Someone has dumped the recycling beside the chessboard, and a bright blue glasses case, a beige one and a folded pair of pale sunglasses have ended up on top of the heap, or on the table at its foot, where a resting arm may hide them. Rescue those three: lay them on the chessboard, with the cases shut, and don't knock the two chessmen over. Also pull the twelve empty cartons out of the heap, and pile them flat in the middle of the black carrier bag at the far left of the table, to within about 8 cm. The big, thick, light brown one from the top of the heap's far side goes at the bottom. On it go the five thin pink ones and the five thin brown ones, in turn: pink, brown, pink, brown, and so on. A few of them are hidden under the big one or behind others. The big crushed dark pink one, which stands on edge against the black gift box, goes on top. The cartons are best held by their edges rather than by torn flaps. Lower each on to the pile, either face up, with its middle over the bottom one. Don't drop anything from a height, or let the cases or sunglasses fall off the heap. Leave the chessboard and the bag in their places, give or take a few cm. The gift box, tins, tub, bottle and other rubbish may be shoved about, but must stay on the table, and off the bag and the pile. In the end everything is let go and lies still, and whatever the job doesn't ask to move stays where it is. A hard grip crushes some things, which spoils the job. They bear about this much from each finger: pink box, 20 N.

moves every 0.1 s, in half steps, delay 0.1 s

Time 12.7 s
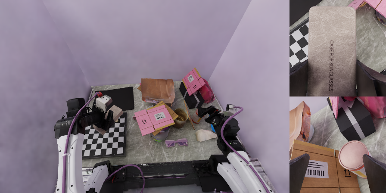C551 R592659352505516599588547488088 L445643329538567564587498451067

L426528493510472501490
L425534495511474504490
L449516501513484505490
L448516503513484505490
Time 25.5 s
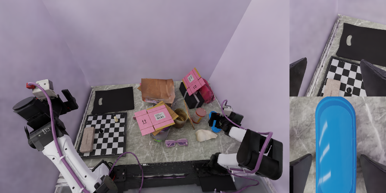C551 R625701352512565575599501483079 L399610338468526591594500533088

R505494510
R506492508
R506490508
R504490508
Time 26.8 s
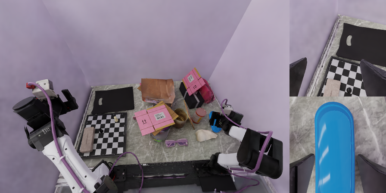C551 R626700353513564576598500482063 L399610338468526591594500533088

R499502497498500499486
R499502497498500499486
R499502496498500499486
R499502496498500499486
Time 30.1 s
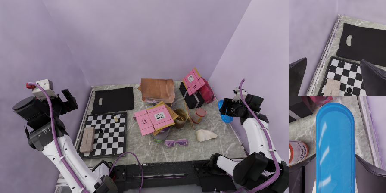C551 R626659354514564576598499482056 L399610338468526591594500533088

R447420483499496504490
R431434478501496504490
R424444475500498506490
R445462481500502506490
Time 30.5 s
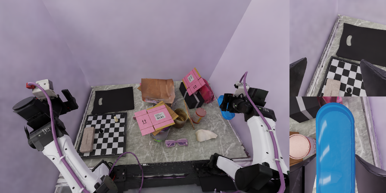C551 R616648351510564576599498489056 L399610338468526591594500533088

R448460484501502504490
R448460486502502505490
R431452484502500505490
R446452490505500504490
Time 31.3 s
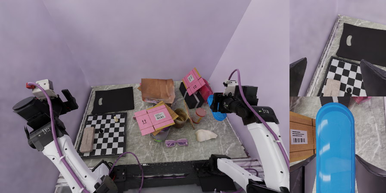C551 R594639345501566575600498500056 L399610338468526591594500533088

R451456489505502504490
R451460489504502506490
R434456487503498503490
R443464494504500506490
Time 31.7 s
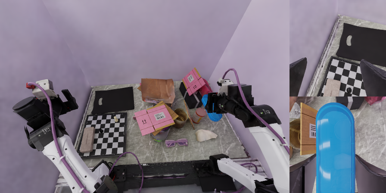C551 R584633341496565576600498507056 L399610338468526591594500533088

R446468496502502505490
R445472493501502504490
R429464490503496503490
R442468496
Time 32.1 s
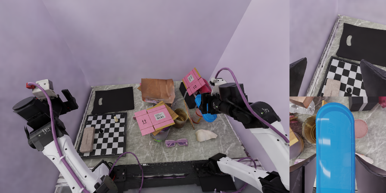C551 R573629338490566575599498515056 L399610338468526591594500533088

R446472496503500503490
R444476495503500503490
R424470492502494505490
R437476497502496505490
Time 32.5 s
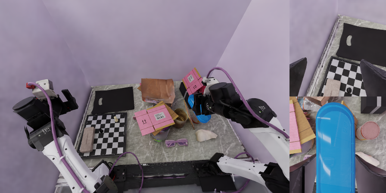C551 R562626335484566573597498523056 L399610338468526591594500533088

R439478498502498505490
R437480497502498505490
R419478490504490506490
R434482496504494506490
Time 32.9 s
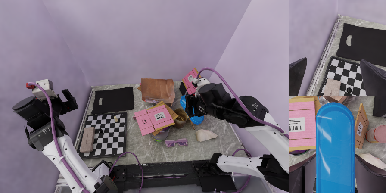C551 R551623332477566571595498532056 L399610338468526591594500533088

R434486496504494506490
R431486497504492506490
R413484493504488506490
R427488497504492506490
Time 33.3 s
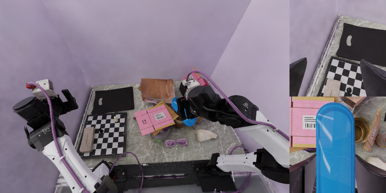C551 R541623329470566569591498541056 L399610338468526591594500533088

R424492499504490506490
R422492498504488508490
R406490494505484510490
R415488500507488511490
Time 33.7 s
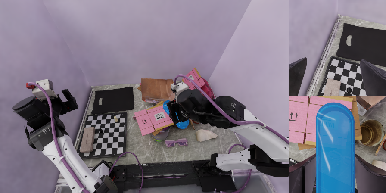C551 R531624326466568565587496549056 L399610338468526591594500533088

R411492498506484513490
R406494496506482513490
R393494492505476515490
R405492494504478514490
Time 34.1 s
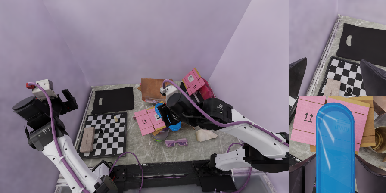C551 R520626323460568562582496557056 L399610338468526591594500533088

R401498492502476513490
R400500490502474513490
R386502485504470514490
R401500486504474514490
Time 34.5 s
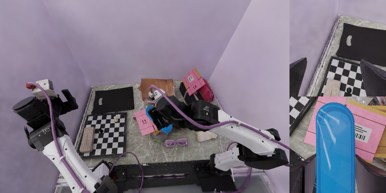C551 R510629321453568557575496566056 L399610338468526591594500533088

R400504488504474514490
R398504487503474516490
R389508484502470518490
R401506486501474515490
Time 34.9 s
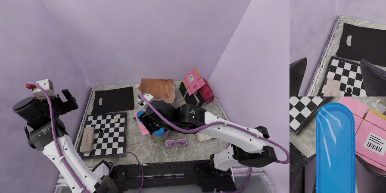C551 R499634318447568550566496575056 L399610338468526591594500533088

R399508485501472515490
R397508485501470515490
R388510481500466517490
R403506485500472517490
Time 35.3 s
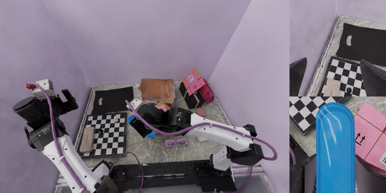C551 R488639316441569543556497583056 L399610338468526591594500533088

R402510482501472515490
R400510482500470517490
R388514480502466518490
R404510483500472517490
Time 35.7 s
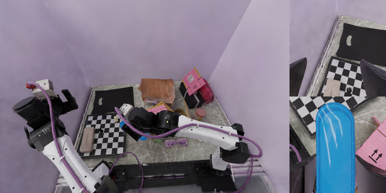C551 R478644313436569534545498589056 L399610338468526591594500533088

R402514482501470515490
R401512480500468517490
R389514478502464520490
R407510480500470517490
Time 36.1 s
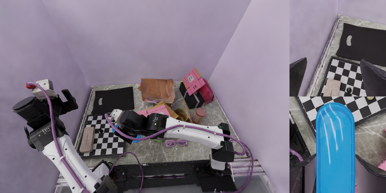C551 R468650311432569525533498594056 L399610338468526591594500533088

R408516478501470515490
R406514479501468515490
R394516477500464517490
R409514481500470517490
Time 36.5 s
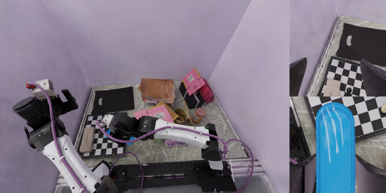C551 R457656308429569516521498598056 L399610338468526591594500533088

R412524477499468515490
R413526476499468515490
R399522473498464516490
R419518478499470515490
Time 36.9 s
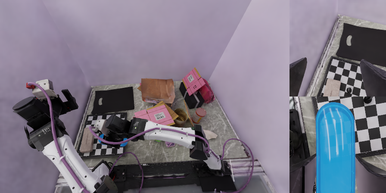C551 R447662306427568507508499600056 L399610338468526591594500533088

R434536477498472512490
R447550477497474508490
R453560483499480510490
R455572488498486512490
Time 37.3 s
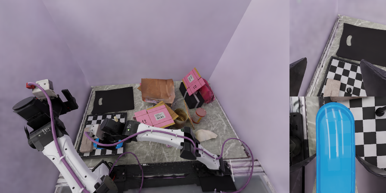C551 R441671304427569499498499600056 L399610338468526591594500533088

R465576490498490512490
R471574492497492514490
R470552494498494516490
R470542496498494516490
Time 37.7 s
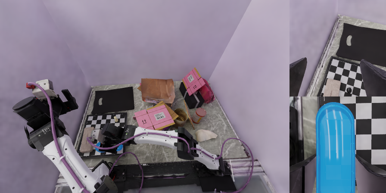C551 R441684303428570497496500600056 L399610338468526591594500533088

R470528496498494516490
R470524496498494516490
R477532494498494512490
R481536493499494510490
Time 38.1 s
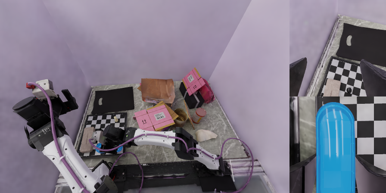C551 R439687303426567497496499600056 L399610338468526591594500533088

R483536494497496508490
R483536494497496508490
R483534494497496508490
R486536493497496508490
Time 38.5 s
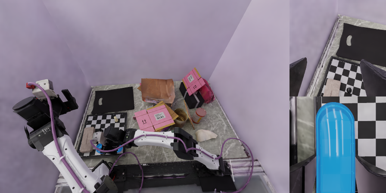C551 R438690303425566497495499600056 L399610338468526591594500533088

R487532493498496506490
R487526493496496505490
R486520493498496506490
R485516495497496508490
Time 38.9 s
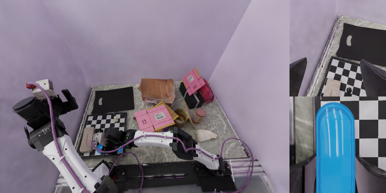C551 R439692303425567497495499600056 L399610338468526591594500533088

R485516495497496508490
R487516495497496508490
R489516494496496505490
R493512495
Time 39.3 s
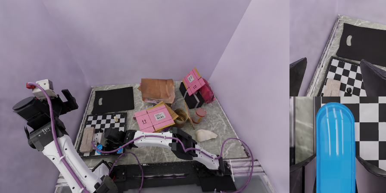C551 R437693303424565496494499600056 L399610338468526591594500533088

R494504498
R498496499
R499496502
R501498503
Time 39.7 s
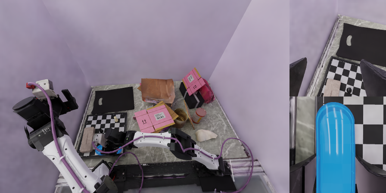C551 R436694302423564494493500600056 L399610338468526591594500533088

R503496503
R503496503
R503496503
R503498503
R503498503
R503498503
R503498503501500498523
R503498503501500498523
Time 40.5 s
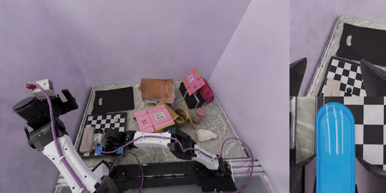C551 R436694302423564494493500600059 L399610338468526591594500533088

R502498501501500498519
hold
hold
R502496501
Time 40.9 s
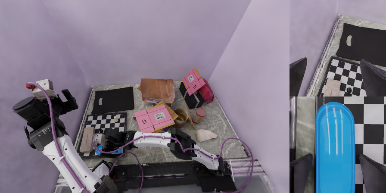C551 R437694302424564494493500600078 L399610338468526591594500533088

R499494502
R497494501
R497492503
R506470502
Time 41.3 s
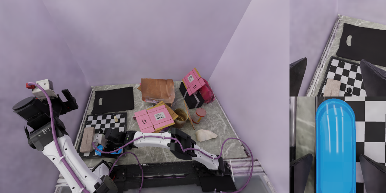C551 R438695302425565494493501600078 L399610338468526591594500533088

R513450505
R527424503
R537398503
R558382504504500506500
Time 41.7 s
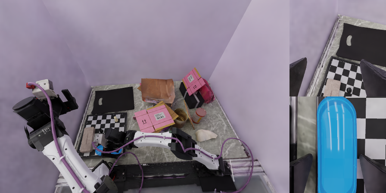C551 R440691301425566494493501600078 L399610338468526591594500533088

R578384507506500502500
R605402508506500496500
R623416507506500489500
R635426508507498487500
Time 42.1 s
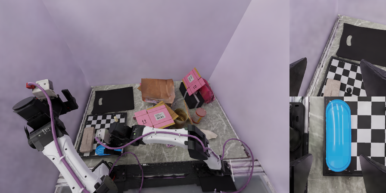C551 R451672302424565496493498600078 L399610338468526591594500533088

R640428507505498485500
R628440505505498487500
R616454503504498489500
R607470498503498486500
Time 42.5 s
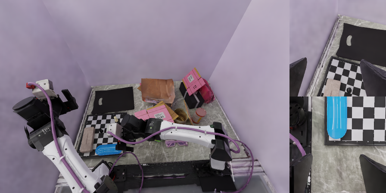C551 R469658303426567498493495600078 L399610338468526591594500533088

R580492496500496487500
R577494498500496487500
R584492498500496489500
R599488497498498487500
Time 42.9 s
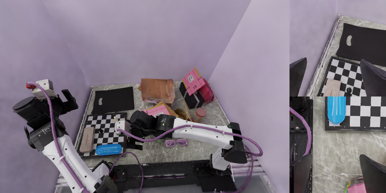C551 R479654304428570499493494600078 L399610338468526591594500533088

R580486496499498491500
R580482495498496493500
R585492494498496493500
R599502495498496489500
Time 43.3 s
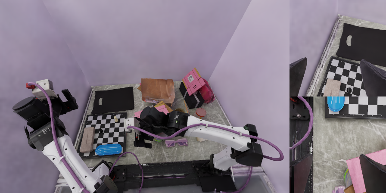C551 R490649304429570499493493600078 L399610338468526591594500533088

R580504495497496490500
R580502495496496492500
R583512493496494492500
R599522495495496490500
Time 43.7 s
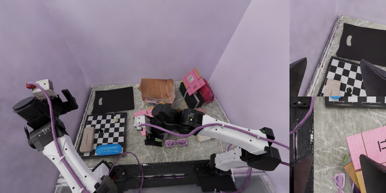C551 R502646305430571500493493599078 L399610338468526591594500533088

R579518494496496492500
R577522491496494494500
R577534491495494496500
R593550495494494494500
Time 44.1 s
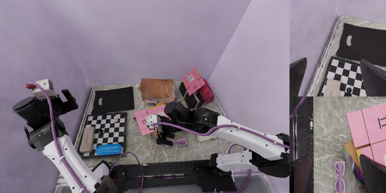C551 R514646305430571500493493599078 L399610338468526591594500533088

R574540494494496494500
R566540494494494498500
R562552492494492498500
R576572495492494497500
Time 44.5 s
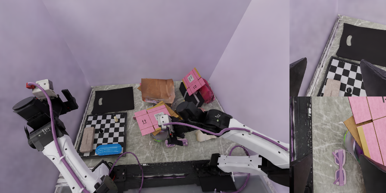C551 R526650306430572501494493600078 L399610338468526591594500533088

R558556497496494501500
R551556495497492503500
R546562495497490503500
R554580498494492504500
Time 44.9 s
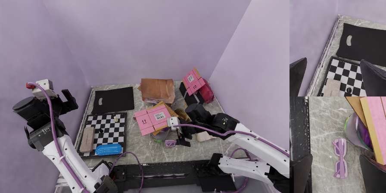C551 R536657307430572501495494600078 L399610338468526591594500533088

R540562501496494505500
R534560501497492508500
R531560502500490511500
R540578506499492510500
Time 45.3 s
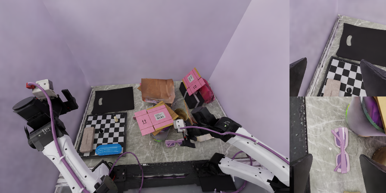C551 R544666309430571502497494600078 L399610338468526591594500533088

R530564504499494508500
R527562503500490511500
R522560504502490513500
R528566506500492513500
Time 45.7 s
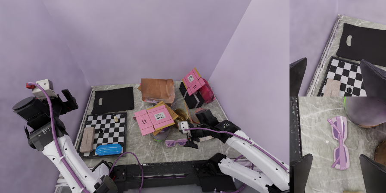C551 R551675311428570503499494600078 L399610338468526591594500533088

R527564503500492513500
R510540497500488511500
R506536496500488511500
R503532492499490510500
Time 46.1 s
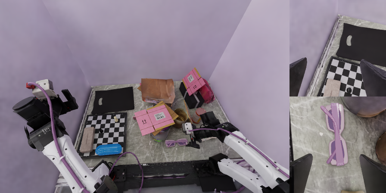C551 R556682314427568505499492600078 L399610338468526591594500533088

R507536492496494511500
R508536490495496509500
R504532489495494509500
R500530487495494509500
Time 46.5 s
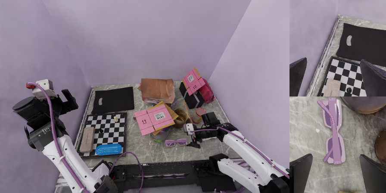C551 R559685315426567506499490600078 L399610338468526591594500533088

R500530487492494510500
R503530486492496510500
R501526485492496510500
R497520484493496508500
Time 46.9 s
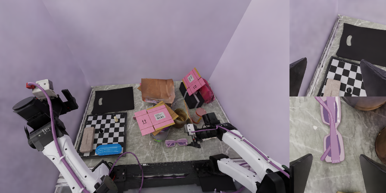C551 R560688316425566506500490599078 L399610338468526591594500533088

R494516481493496508500
R492514480493496508500
R492514480491496507500
R492512480491496507500
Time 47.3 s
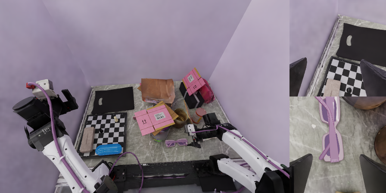C551 R560688316425566506499489599078 L399610338468526591594500533088

R492512480491498507500
R494512481491498507500
R496508488492498504500
R498502495
